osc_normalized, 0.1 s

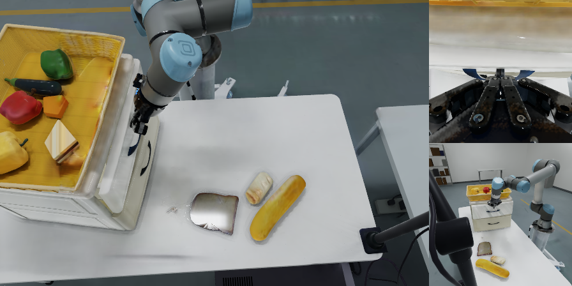R 544 129 281, 19 -46 -86, -92 -39 0, 1. Camera 832 501 967, -42 -21 -88, -43 90 0

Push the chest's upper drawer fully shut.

[-0.002, 0.003, 0.001, 0.000, 0.000, 0.000, 1.00]
